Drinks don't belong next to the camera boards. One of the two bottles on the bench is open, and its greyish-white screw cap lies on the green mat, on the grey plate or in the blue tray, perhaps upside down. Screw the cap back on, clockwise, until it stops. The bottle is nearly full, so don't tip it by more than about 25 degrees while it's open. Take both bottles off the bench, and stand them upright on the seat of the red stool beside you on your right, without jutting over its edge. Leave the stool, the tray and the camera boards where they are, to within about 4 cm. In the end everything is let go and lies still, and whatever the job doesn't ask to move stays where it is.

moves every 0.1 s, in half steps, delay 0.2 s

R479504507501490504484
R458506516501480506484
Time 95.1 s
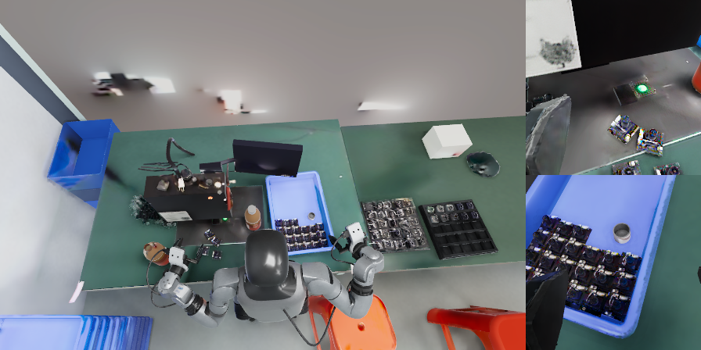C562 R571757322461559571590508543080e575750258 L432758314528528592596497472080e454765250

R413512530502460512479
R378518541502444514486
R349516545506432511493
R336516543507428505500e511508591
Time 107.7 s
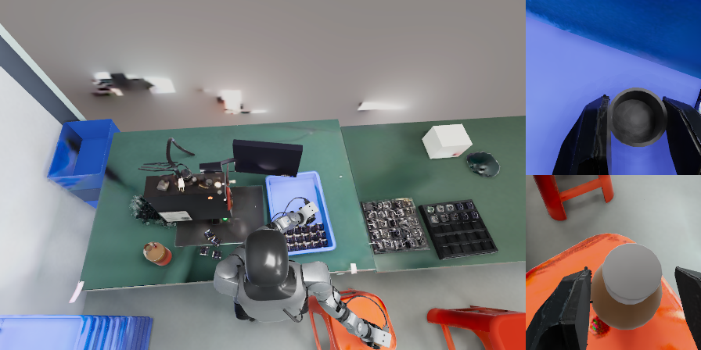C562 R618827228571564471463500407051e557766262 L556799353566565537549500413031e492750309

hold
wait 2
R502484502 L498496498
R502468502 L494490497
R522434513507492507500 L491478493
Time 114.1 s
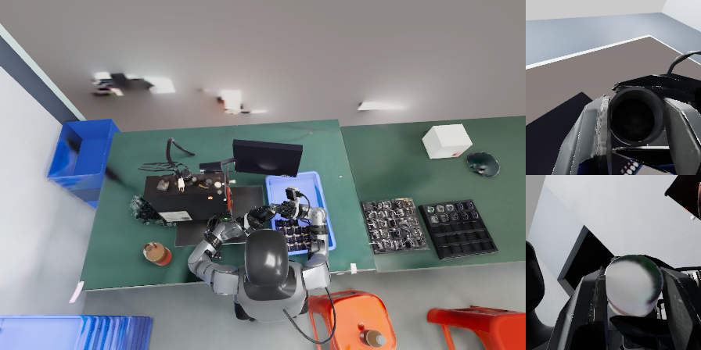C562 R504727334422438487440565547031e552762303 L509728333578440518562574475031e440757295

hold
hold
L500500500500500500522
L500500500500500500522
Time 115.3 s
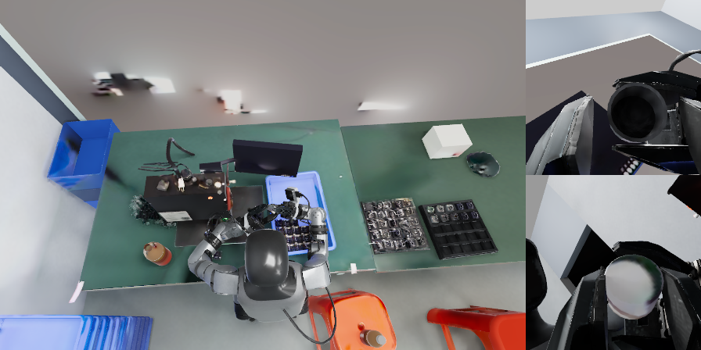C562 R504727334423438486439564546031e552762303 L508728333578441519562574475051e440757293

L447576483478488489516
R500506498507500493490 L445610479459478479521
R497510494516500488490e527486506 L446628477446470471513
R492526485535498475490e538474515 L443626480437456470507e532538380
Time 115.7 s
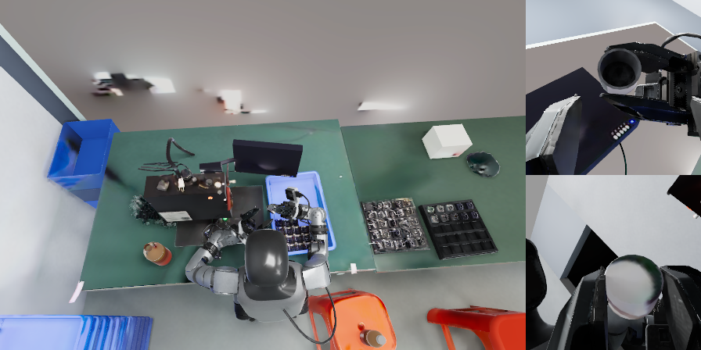C562 R504727334422439486440564547031e553761304 L500741331572439534569565469073e439760283

R487536478552494465490 L439616480436446473500e534522380
R482548474566494454490 L422586489439432482500
R482556474574494449490 L412564492442428492500
R483554480578494451490 L402546495443422496500
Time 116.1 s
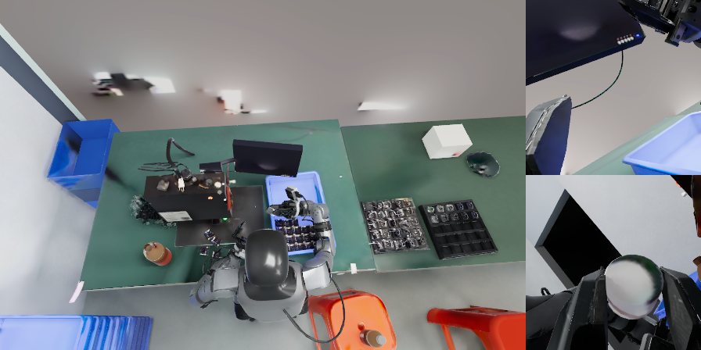C562 R503733332413461470452560564031e559756307 L488763327543453577588539475079e444764263

R482552484580492453490 L399542498443418496500
R481546497583492456490 L391538487446420489500e549472416
R483544506583492460490e515452524 L385538474449422485500e553474430
R484540529574492467490e506452529 L371534455462428473500
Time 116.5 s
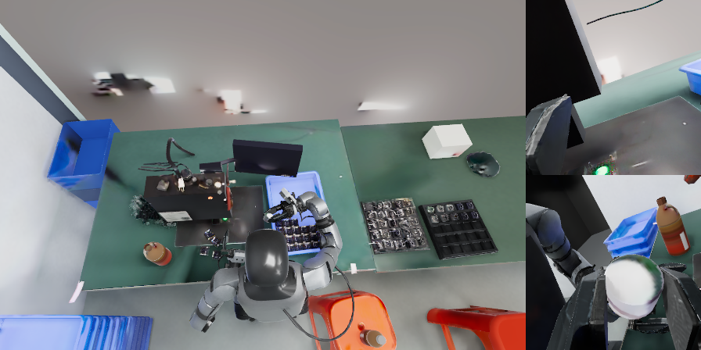C562 R500742329410506458463536585031e563749311 L469772326496484599594532509079e448759246

R482540547565492473490 L363530442473430463500
R484534557544494484490 L353528430484438458500
R490530558529498488490 L350524426492442459500
R497518539513500494490 L346516424502460469500e494458475
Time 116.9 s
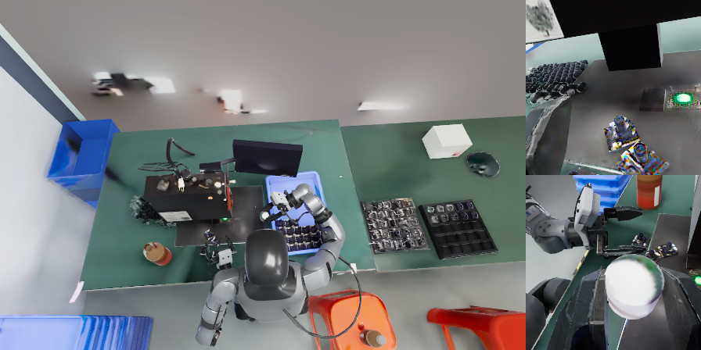C562 R496748334416538461460506592031e562742316 L444779317453509588587520545079e453753237

R501508522506502497490e503480508 L346516424507472479500e491464481
R503500510e512480502 L348512424511482490500
R503494506 L353508430514488496500
R499492504 L385506439510492499500
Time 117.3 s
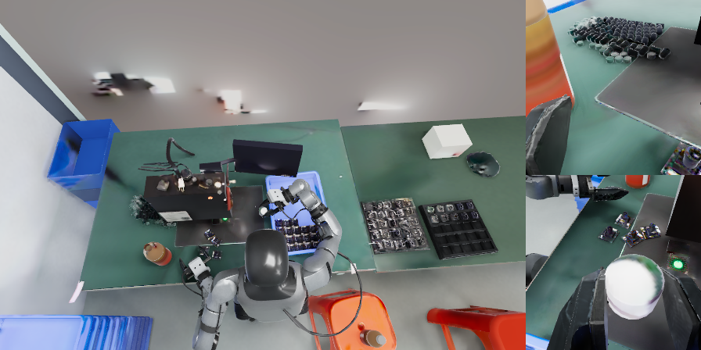C562 R496751338418544463460502591031e560740318 L417782306438515577578504562079e451748234

R501492508 L412504450506494501500
R501492508 L453502470
R501494504e506490501 L479500483
R500496502e506490501 L497500490
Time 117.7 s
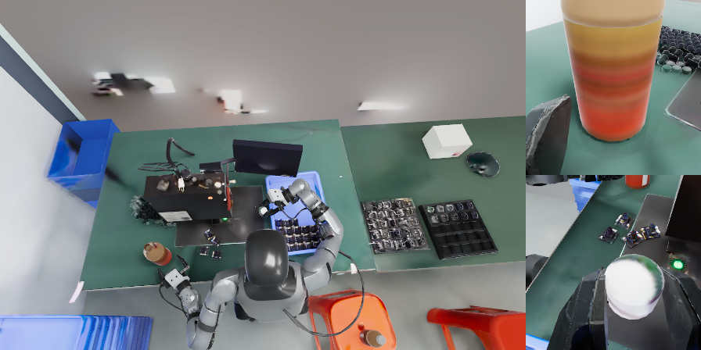C562 R496751339418543463460503592031e561739318 L401783298435511575575498566079e449748235

L499500492
L499500494
L499500492
L501500494
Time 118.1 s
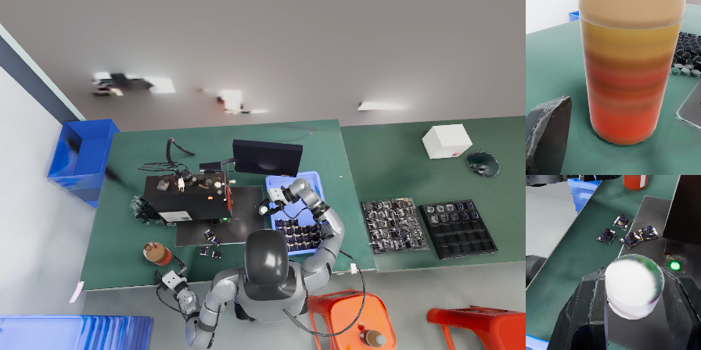C562 R496750339417542463460502592031e562738319 L400783298435511575575499566079e448748235

L501502496
hold
hold
L497500505
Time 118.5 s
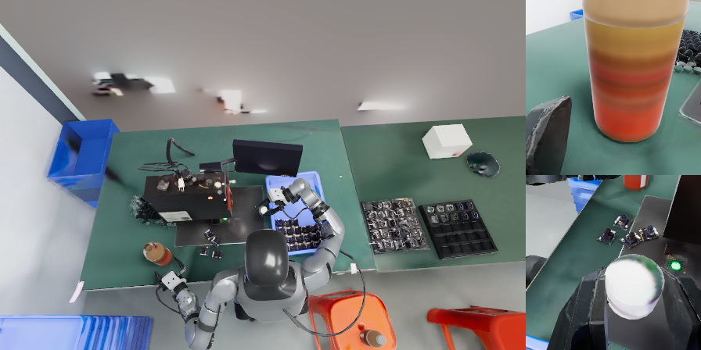C562 R496750339417542463460502592031e562738319 L400783297435511575575500566079e448747235

L493498509
L483500521
L474502528
L465504535
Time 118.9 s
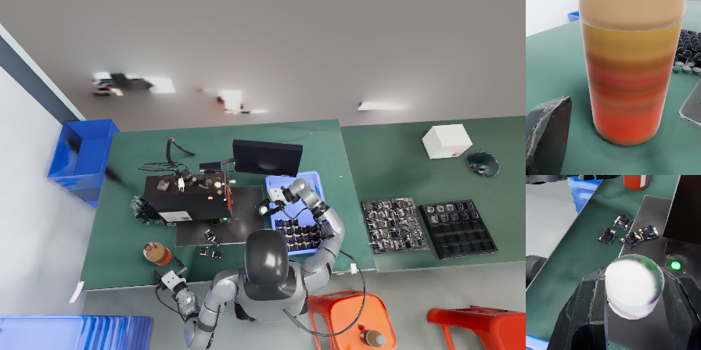C562 R496750339417542463460502592031e562738318 L399783299436511576577501564079e447748236

L461506536
L459508538
L459510536
L468508529
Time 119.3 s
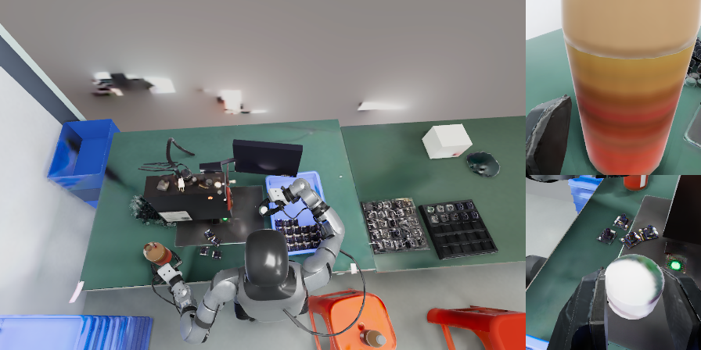C562 R496750339417542463460502592031e562738319 L393783306436511576577501564079e443750241

L474506518
L485502508
L493500505
L497498505502498500460
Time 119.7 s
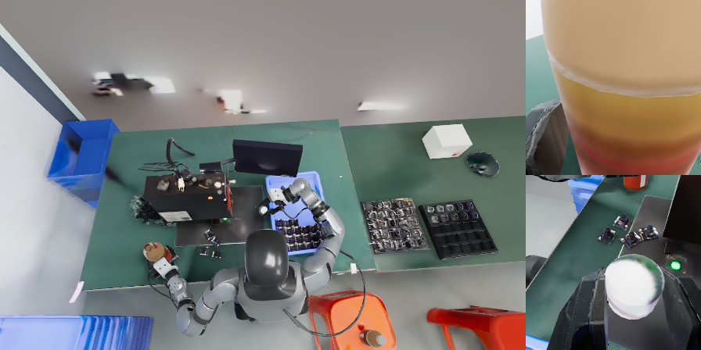C562 R496750339417542463460502592031e562737319 L389784309435512575576501565079e441752245

L497496505502498500460
L497496505502498500460
L497496505502498500460
L497496505502498500460
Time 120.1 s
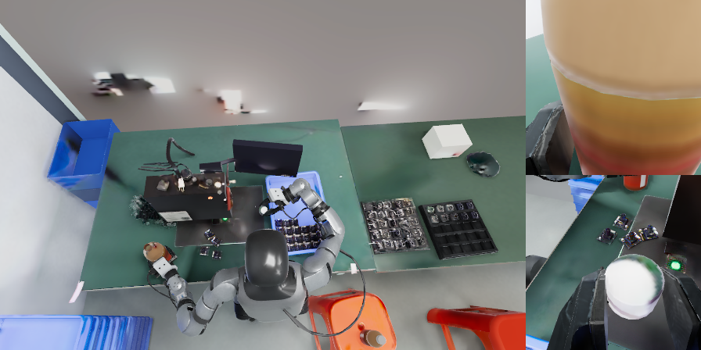C562 R496750339417542463460502592031e562737319 L389784309435512575576501565071e441752245

L499498504
L498498502
hold
hold
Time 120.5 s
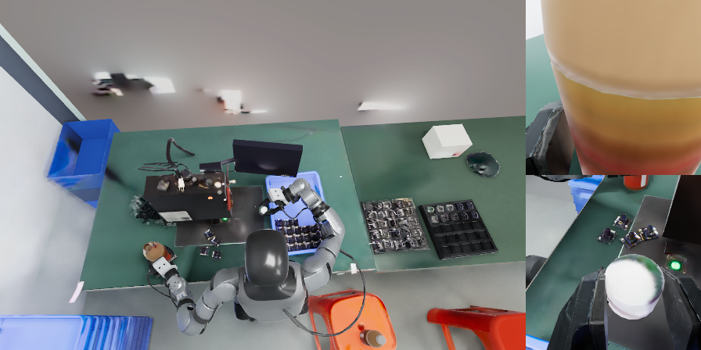C562 R496750339417542463460502592031e562737319 L389784310435512575575501566071e441752245

hold
L500490500
L502480502
L518464501502508500490
L533448504504514501490
L564436509506528503490
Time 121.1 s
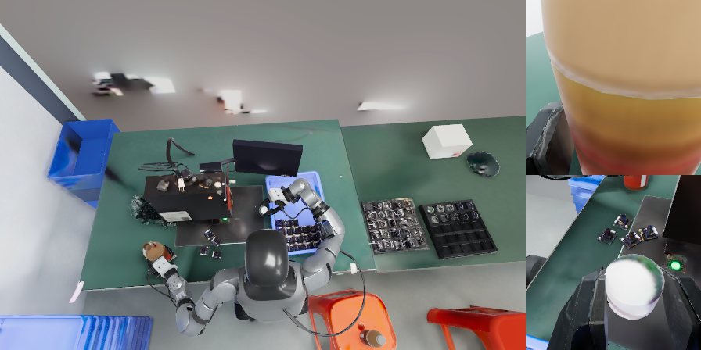C562 R496750339417542463460502592031e562737319 L390784309436515575576501565071e440749243

L587434516508536503490
L607438517508544503490
L618438522508548503490
L624448519508548503490
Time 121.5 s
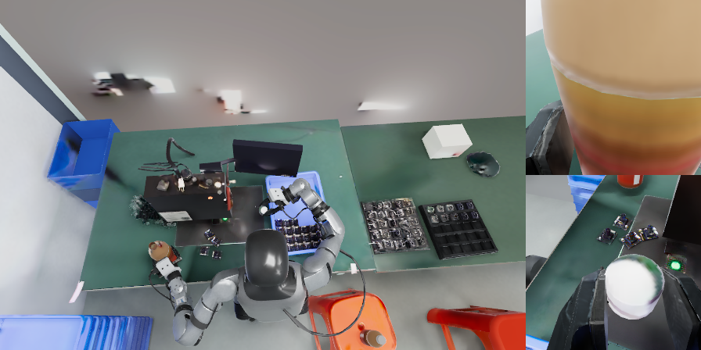C562 R496750339417542463460502592031e562737319 L402776309450516585586501551071e441741238

L627456517510548501490e525480474
L631468514510548501490e527492476
L631480510506548501490
L635484510504550501490
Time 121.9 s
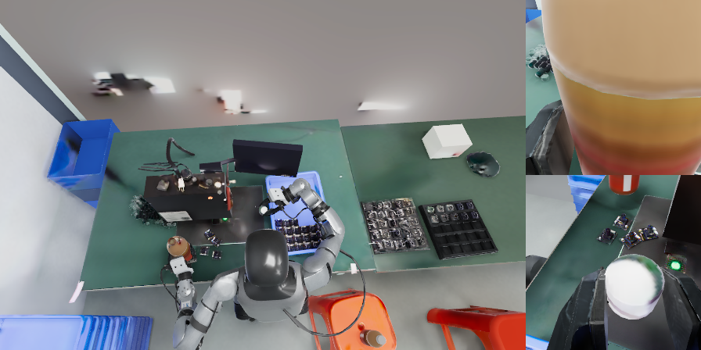C562 R496750339417542463460502592031e562737319 L423770312475514596597500525071e443735234

L636486507504550499490
L635486510506548497490
L635490512506548497490e508518499
L635498516503548495490e507532505
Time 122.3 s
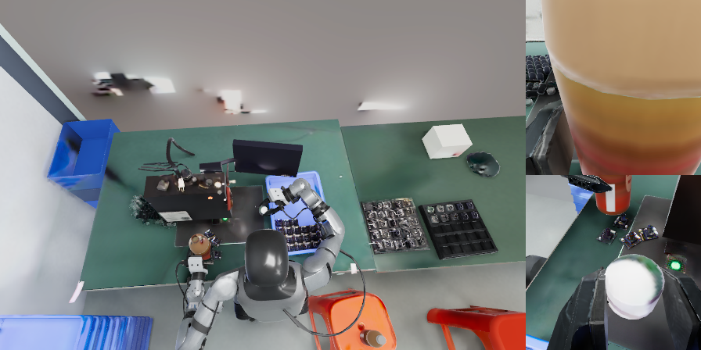C562 R496750339417542463460502592031e562737319 L444769314504514599600501495071e444736233

L634502520503546495490
L635504524503548495490
L632508522501548496490
L618512534501552494490
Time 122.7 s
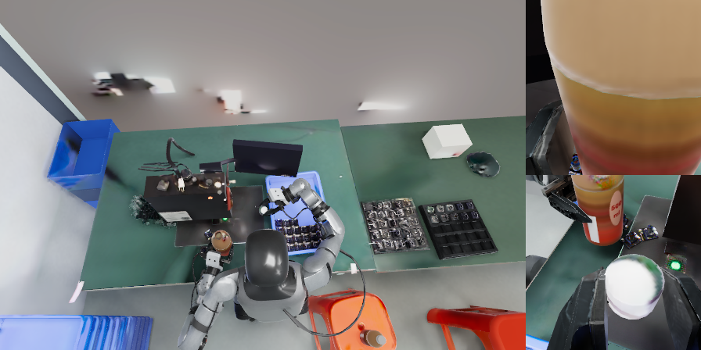C562 R496750339417542463460502592031e562737319 L465771318532513594595502468071e443742237

L607518546501556494490
L589528558499560494490
L574540564495560493490
L556540551493548493490
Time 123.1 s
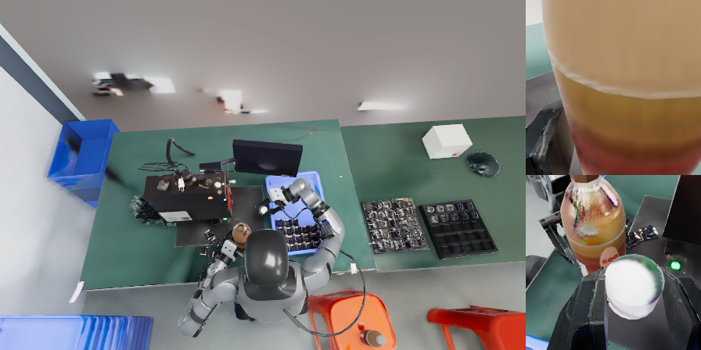C562 R496750339417542463460502592031e562737319 L483774328561512578578504438071e439753250

L543540536493536491490
L530532512495522493490e523532535
L521522503499512494490
L516506498505506493490
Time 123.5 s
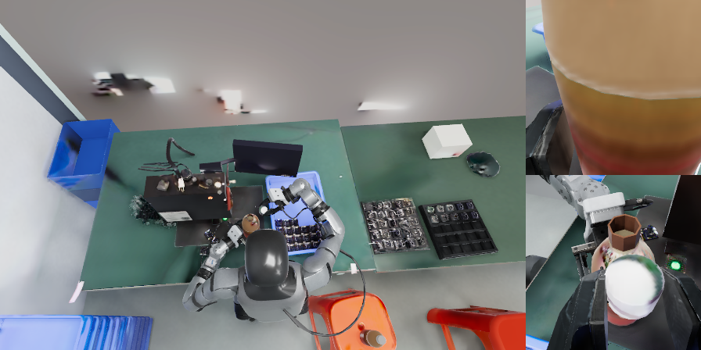C562 R496750339417542463460502592031e562737319 L489783336577515562562499422071e439761264

L514504498503504495490
L514502498
L514502498
L512502498
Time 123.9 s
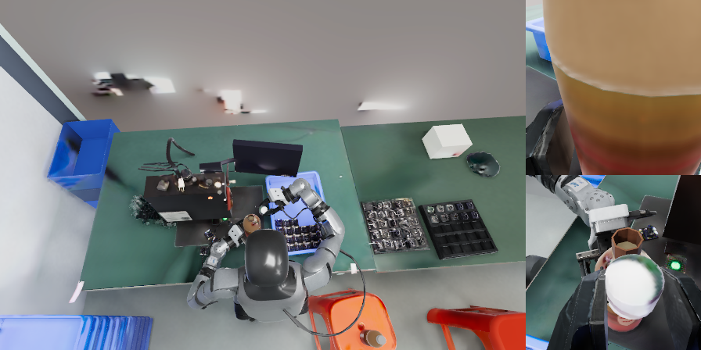C562 R496750339417542463460502592031e562737319 L490784336579512560561500421071e441763266

L514502498
L514502498
L514502498
L512502496
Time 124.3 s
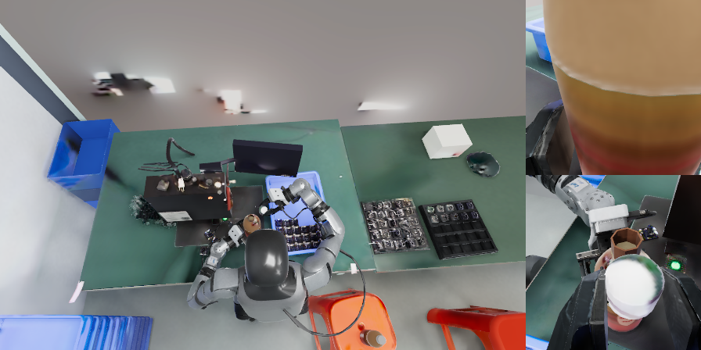C562 R496750339417542463460502592031e562737319 L490783337579511561561500421071e441763266

L510502497
L507502495
L507502495
L505502495
